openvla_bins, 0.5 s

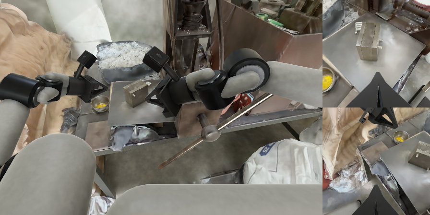R -31 -21 425, -74 16 65, 41 -66 63, 0. L -202 -68 570, 55 -3 83, 74 47 -47, 0. Base. Camera 640, -1 -70 -72

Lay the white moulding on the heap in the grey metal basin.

128 128 128 128 128 128 0 128 128 128 128 128 128 0 147 132 124
